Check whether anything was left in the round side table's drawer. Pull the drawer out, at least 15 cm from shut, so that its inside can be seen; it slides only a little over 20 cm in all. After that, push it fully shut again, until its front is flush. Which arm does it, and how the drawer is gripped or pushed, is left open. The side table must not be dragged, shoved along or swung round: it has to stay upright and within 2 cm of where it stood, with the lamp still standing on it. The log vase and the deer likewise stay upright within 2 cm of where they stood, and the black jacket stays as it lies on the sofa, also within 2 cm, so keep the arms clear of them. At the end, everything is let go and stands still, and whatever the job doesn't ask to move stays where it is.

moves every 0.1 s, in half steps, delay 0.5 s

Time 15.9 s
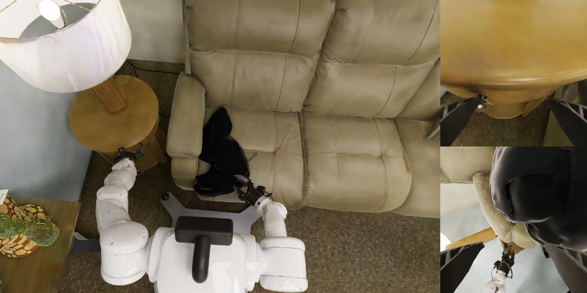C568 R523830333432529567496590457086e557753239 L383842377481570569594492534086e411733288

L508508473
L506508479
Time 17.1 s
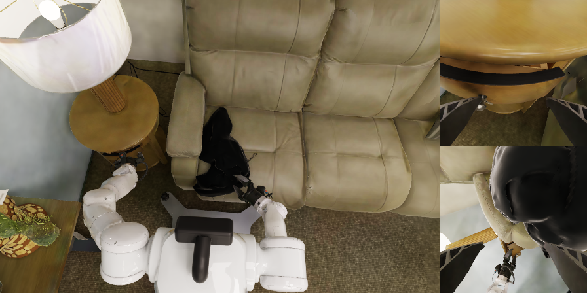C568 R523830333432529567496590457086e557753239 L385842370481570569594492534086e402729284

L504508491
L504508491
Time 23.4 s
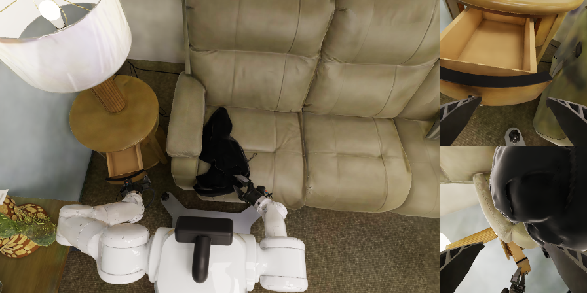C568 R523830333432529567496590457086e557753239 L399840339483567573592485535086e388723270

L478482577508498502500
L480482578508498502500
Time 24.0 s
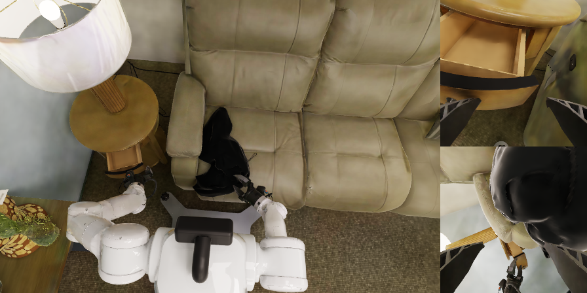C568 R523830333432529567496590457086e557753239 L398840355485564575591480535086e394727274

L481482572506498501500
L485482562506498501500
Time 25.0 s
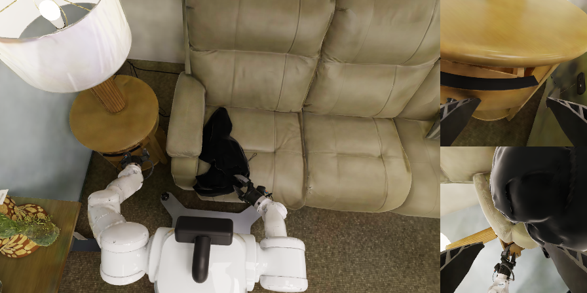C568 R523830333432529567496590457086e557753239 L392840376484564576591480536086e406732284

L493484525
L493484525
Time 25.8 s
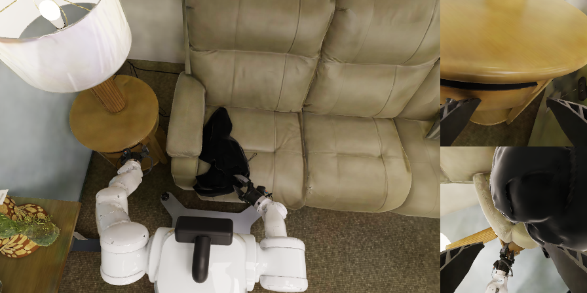C568 R523830333432529567496590457086e557753239 L391840380484563576591480536086e411734287

L493486515
L493486515
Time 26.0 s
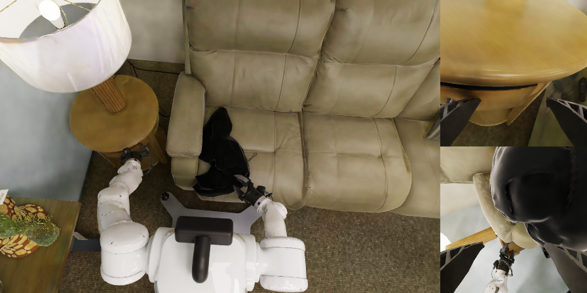C568 R523830333432529567496590457086e557753239 L391840381484563576591480536086e412734287

L493486513
L493486513
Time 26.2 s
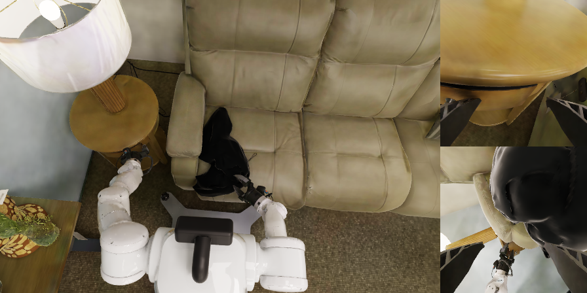C568 R523830333432529567496590457086e557753239 L391840381484563576591480536086e412734287

L493486513
L491486513
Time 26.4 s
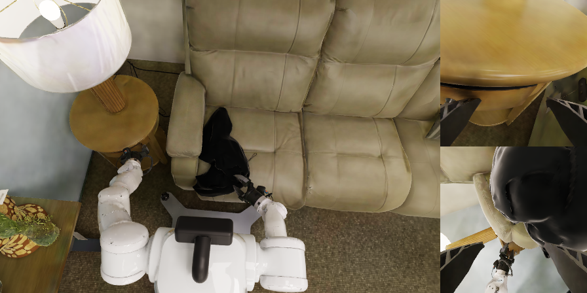C568 R523830333432529567496590457086e557753239 L391840381484563576591480536086e412734287

L491486513
L491486513
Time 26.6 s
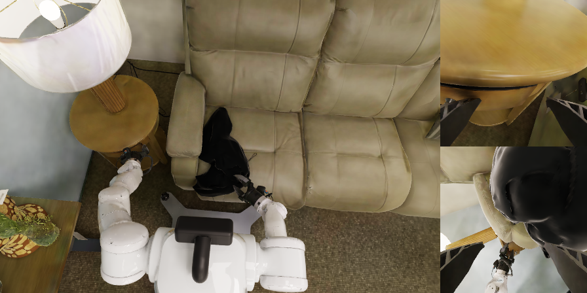C568 R523830333432529567496590457086e557753239 L392840381485563576591480535086e412734287

L493488496499500504500
L496492479494502507500
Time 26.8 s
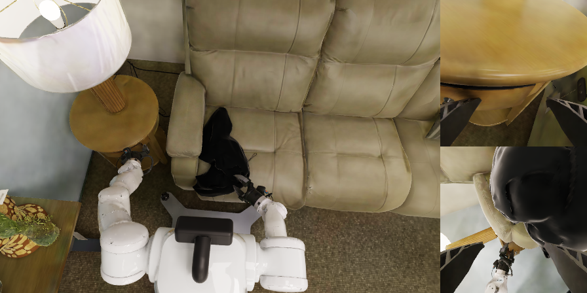C568 R523830333432529567496590457086e557753239 L392840381485563576591480535086e412734287

L485498464490504508500
L472502457488504510500
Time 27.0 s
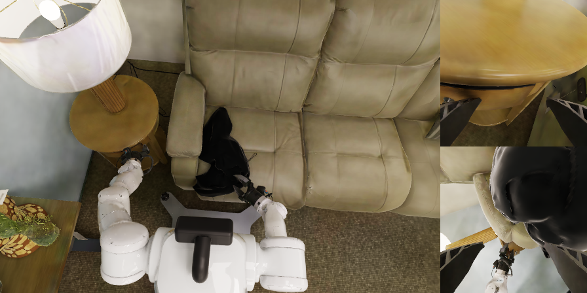C568 R523830333432529567496590457086e557753239 L392840381485563576591479535086e412734287

L472498476493502507500
L468496489494500507500
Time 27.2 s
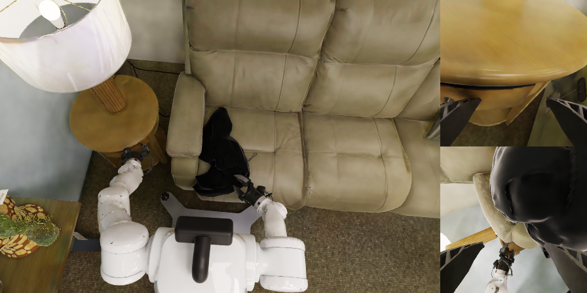C568 R523830333432529567496590457086e557753239 L393840379484564575592481535086e409733286

L465500493494500507500
L469496500497502505500
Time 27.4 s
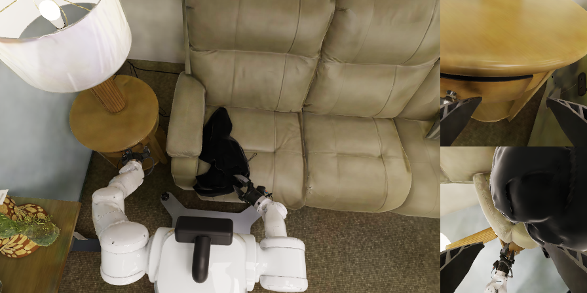C568 R523830333432529567496590457086e557753239 L393841376484567573592484535086e406731285

L475492511
L478490518
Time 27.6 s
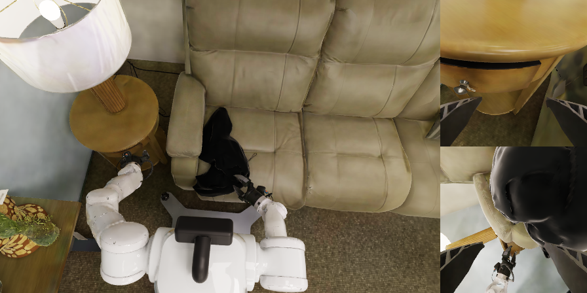C568 R523830333432529567496590457086e557753239 L390842372483570569593488534086e403730284

L483488525
L490488529
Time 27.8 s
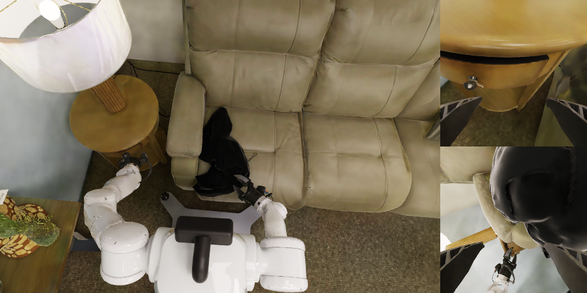C568 R523830333432529567496590457086e557753239 L388843370483572567594491534086e402730284

L492488527
L495488525
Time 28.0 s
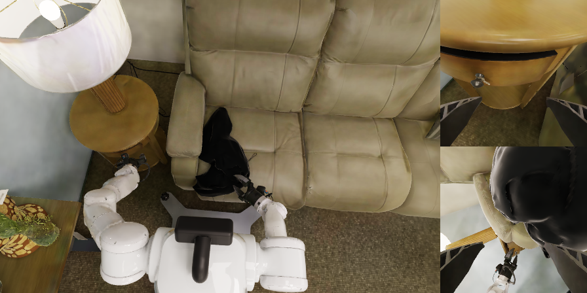C568 R523830333432529567496590457086e557753239 L386844369482572567594492533086e403730284

L493488525
L493488525
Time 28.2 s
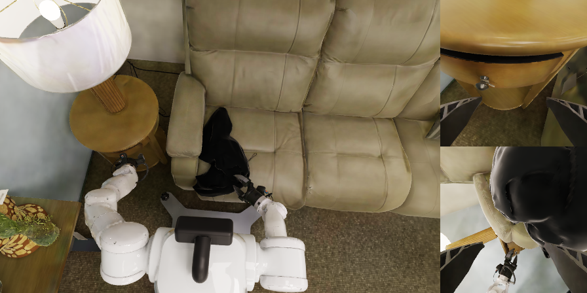C568 R523830333432529567496590457086e557753239 L385844370482572567594492533086e404730285

L495488525
L495488525
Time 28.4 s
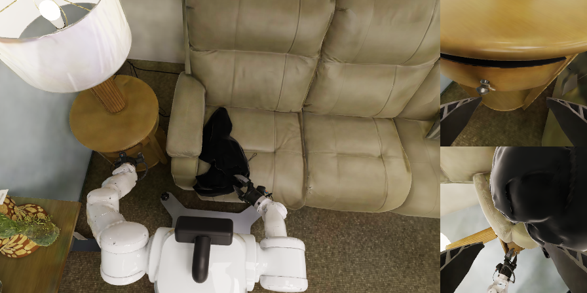C568 R523830333432529567496590457086e557753239 L384844372482572567594492533086e405731285

L495486524
L496486522
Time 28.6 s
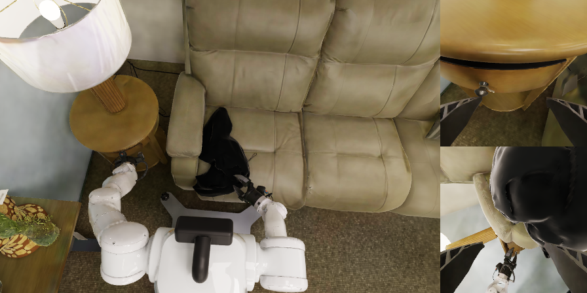C568 R523830333432529567496590457086e557753239 L384844373482572567594492533086e407731286

L496486520
L494486517
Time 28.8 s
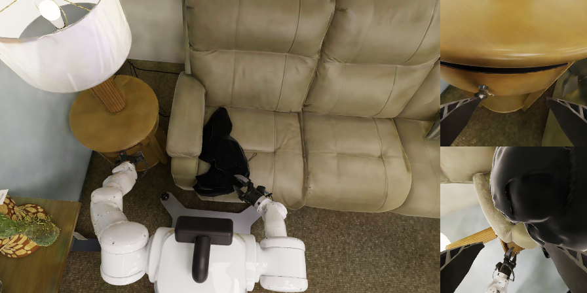C568 R523830333432529567496590457086e557753239 L384844373482572567594492533086e408732286

L495486515
L495486515
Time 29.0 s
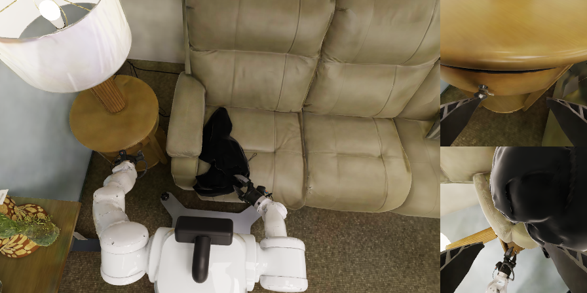C568 R523830333432529567496590457086e557753239 L384844374482572567594492533086e409732287

L495486515
L493486515
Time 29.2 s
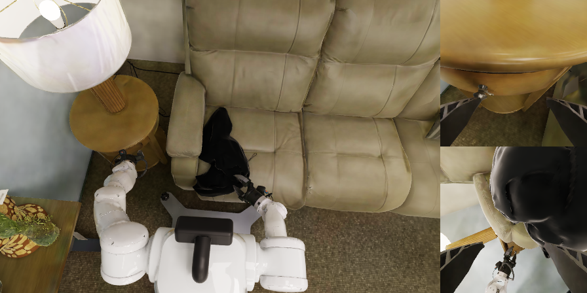C568 R523830333432529567496590457086e557753239 L384844374482572567594492533086e410733287

L493486515
L494490511
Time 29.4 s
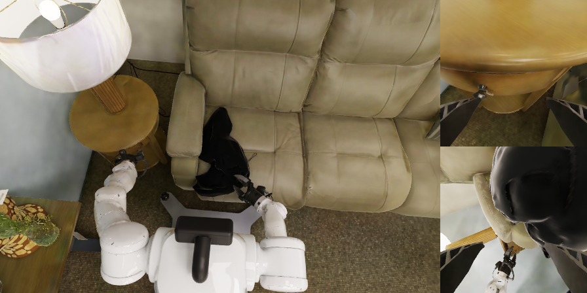C568 R523830333432529567496590457086e557753239 L384844374482572567594492533086e410733287

L494494507
L497498504
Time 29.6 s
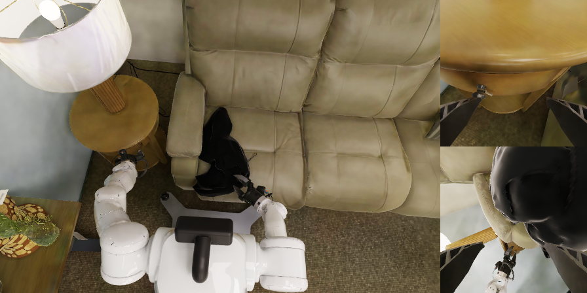C568 R523830333432529567496590457086e557753239 L384844375483572567594492533086e410733287

hold
hold
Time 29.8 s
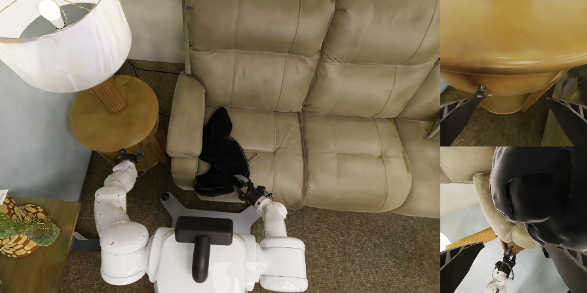C568 R523830333432529567496590457086e557753239 L384843376482572567594492533086e410732287

hold
hold
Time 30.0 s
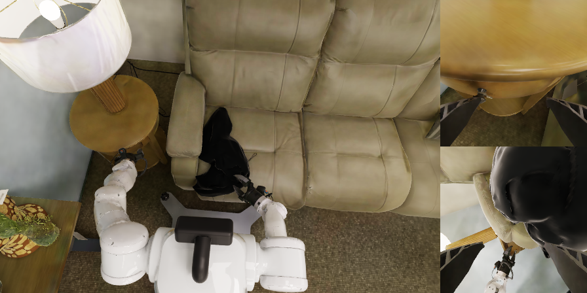C568 R523830333432529567496590457086e557753239 L383842376482571568594492534086e410732288

hold
hold
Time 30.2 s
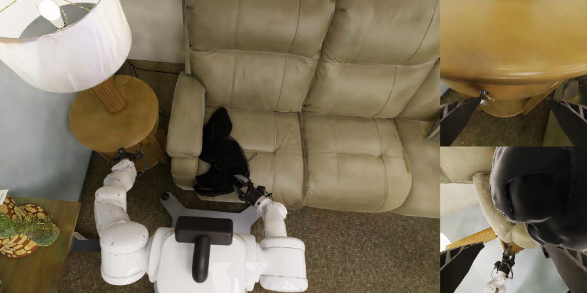C568 R523830333432529567496590457086e557753239 L383842376482571568594492534086e410732288

L504500503
L501500504
L501500506
L500500508
L501500506
L501500504
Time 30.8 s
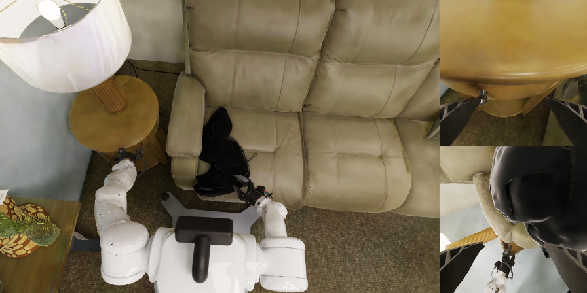C568 R523830333432529567496590457086e557753239 L383842377482571568594492534086e410733288

L501500504
L501500504
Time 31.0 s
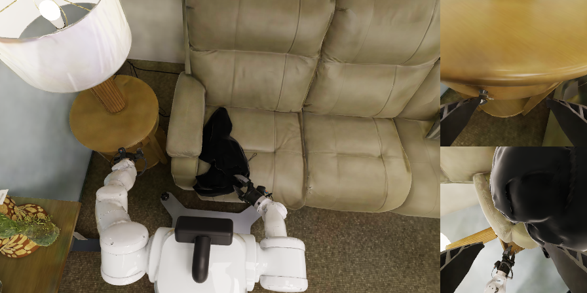C568 R523830333432529567496590457086e557753239 L383842377482571568594492533086e412733288

hold
hold
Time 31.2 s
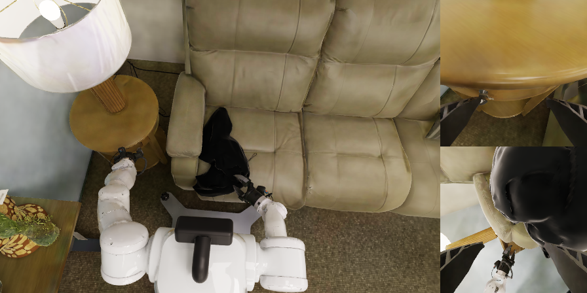C568 R523830333432529567496590457086e557753239 L383842378482571568594492533086e413733289

hold
hold
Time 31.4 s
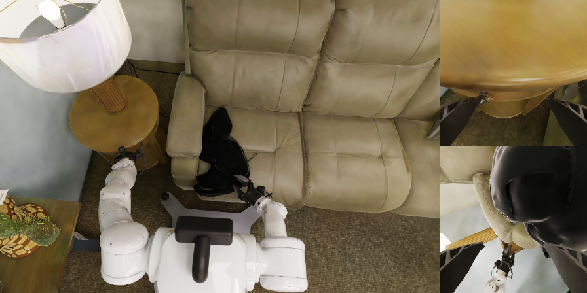C568 R523830333432529567496590457086e557753239 L383842378482571568594492533086e414734289

hold
hold
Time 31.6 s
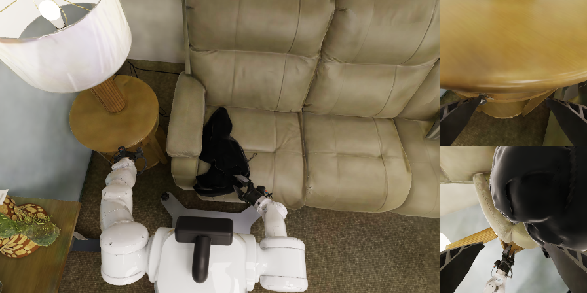C568 R523830333432529567496590457086e557753239 L383842378482571568594492533086e415734289

hold
L501494494
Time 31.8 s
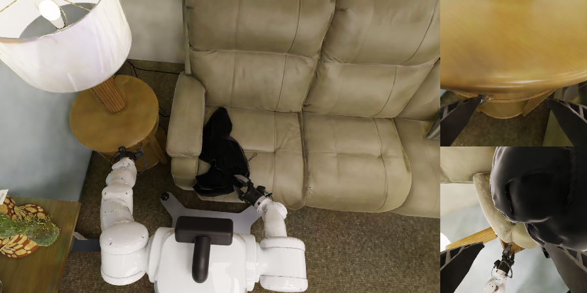C568 R523830333432529567496590457086e557753239 L384842378482571568594492534086e413733289

L502490488
L497472473
L494460460
L496448448
L496440442
L498444442
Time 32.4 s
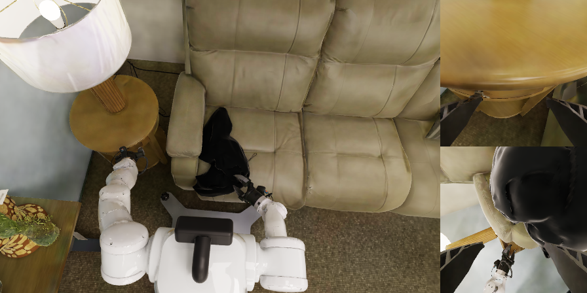C568 R523830333432529567496590457086e557753239 L386841377482571568594491534086e407731287

L496450450
L494472470
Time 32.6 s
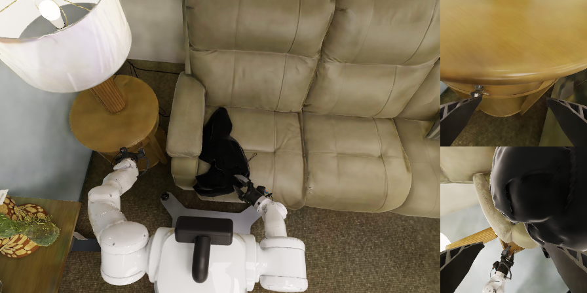C568 R523830333432529567496590457086e557753239 L387838375482571568594491533086e401727285

L493490486
L493498496
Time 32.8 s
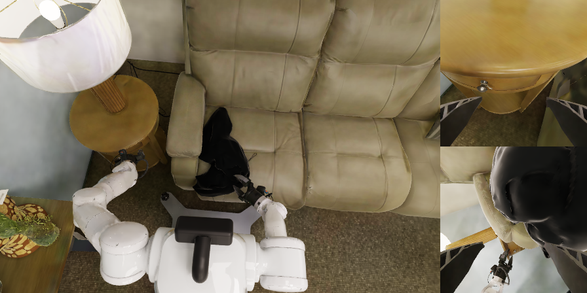C568 R523830333432529567496590457086e557753239 L388833369482571568594491533086e393721282

L496500497
L496500497
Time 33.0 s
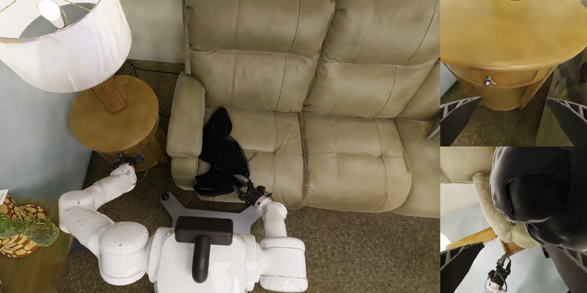C568 R523830333432529567496590457086e557753239 L388827364482571568594491533086e387715278

L496500497
L496500497
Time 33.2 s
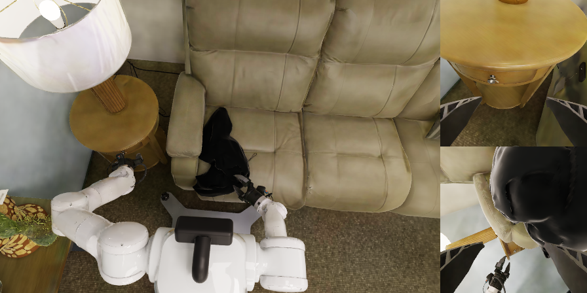C568 R523830333432529567496590457086e557753239 L388826363482571568594491533086e386714277

L496500497
hold
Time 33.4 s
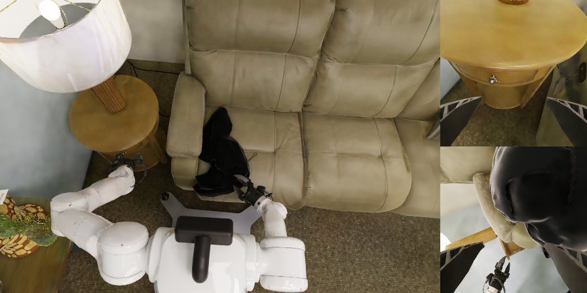C568 R523830333432529567496590457086e557753239 L388826363482571568594491534086e385714277

hold
hold
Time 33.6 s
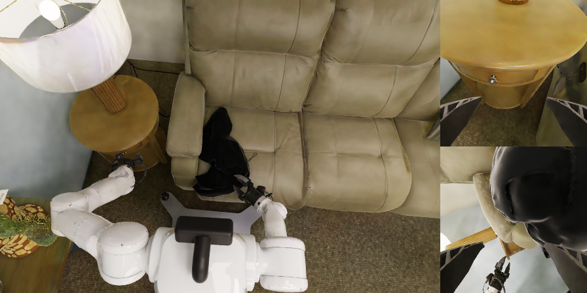C568 R523830333432529567496590457086e557753239 L388826363482571568594491534086e385714277

hold
hold
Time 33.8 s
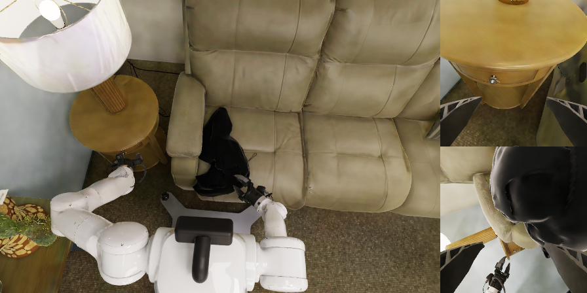C568 R523830333432529567496590457086e557753239 L388826363482571568594492533086e385714277

hold
hold
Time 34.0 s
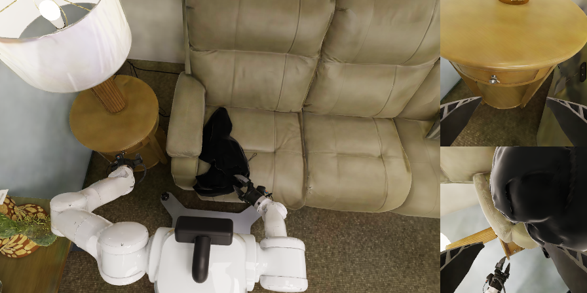C568 R523830333432529567496590457086e557753239 L387826363482571568594492533086e385714277

hold
hold
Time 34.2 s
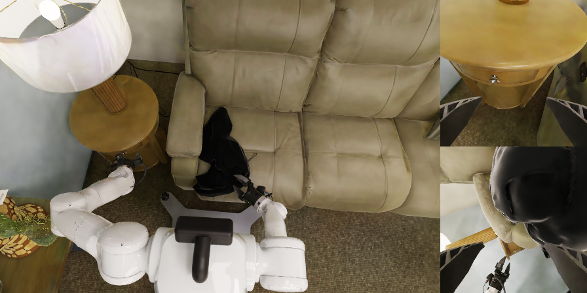C568 R523830333432529567496590457086e557753239 L387826363482571568594492533086e385714277

hold
hold
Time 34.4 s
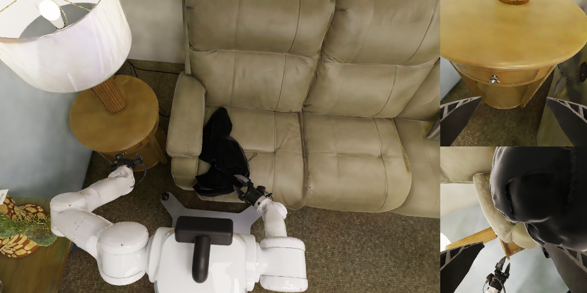C568 R523830333432529567496590457086e557753239 L387826363482571568594492533086e385714277

done
